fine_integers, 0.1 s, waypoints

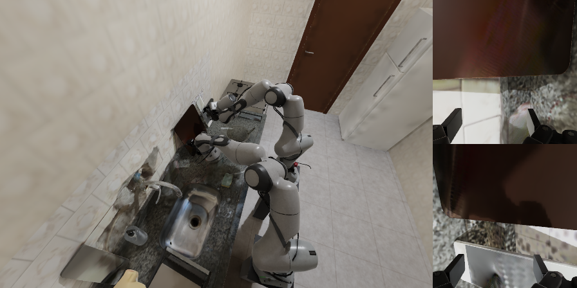R 694 -560 166, 65 -9 -76, 75 -6 65, 83. L 679 -173 169, 80 -2 -60, -60 0 -80, 80. Camera 232 484 1150, 21 -60 -77, -94 -34 1
69393,-56047,16644,18730,17017,6062,8337,67875,-17272,16928,-16671,16791,-8576,8001

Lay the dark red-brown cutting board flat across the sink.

69722,-55850,16674,18142,16939,6749,8302,69902,-18639,15907,-16138,16784,-9153,8019
